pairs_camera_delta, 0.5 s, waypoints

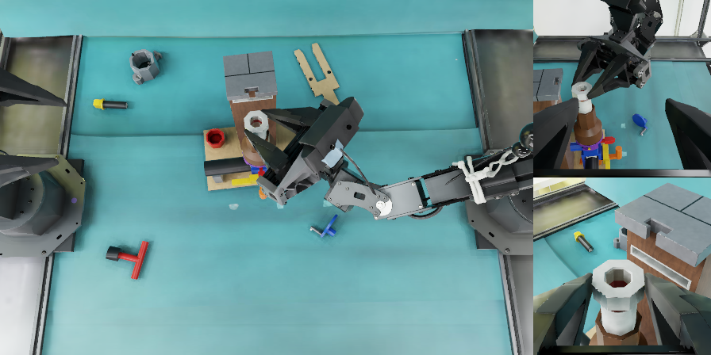R -10 -76 580, -76 -52 39, 62 -76 20, 33. L -224 -49 412, 99 3 11, 0 96 -27, 59. Camera 784, -2 -26 -96

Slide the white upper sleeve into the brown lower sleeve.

R: position x=+1 y=+7 z=+13 rotation rx=-0.2 ry=-0.2 rz=-0.1 grip=-33 | L: position x=+0 y=+0 z=+0 rotation rx=+0.0 ry=+0.1 rz=+0.0 grip=+1
